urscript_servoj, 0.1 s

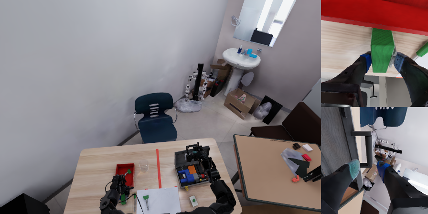R joints 39 47 -35 72 -33 33 -2, 468 -248 235, 81 12 -57, 57 6 82, 30. L joints -40 -34 59 40 -69 7 73, 248 266 26, -25 -3 -97, 13 -99 0, 36. Camera -103 26 1256, 70 -5 -71, -8 -100 -1
servoj([0.6790, 0.8187, -0.6120, 1.2488, -0.5829, 0.5825, -0.0377]) # right
rq_move(175) # right
servoj([-0.7036, -0.6018, 1.0292, 0.6995, -1.2083, 0.1258, 1.2726]) # left
rq_move(158) # left

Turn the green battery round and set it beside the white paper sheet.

servoj([0.4744, 0.9627, -0.5519, 1.5003, -0.3942, 0.5528, -0.2122]) # right
rq_move(171) # right
servoj([-0.7030, -0.6018, 1.0292, 0.7020, -1.2058, 0.1264, 1.2728]) # left
rq_move(195) # left
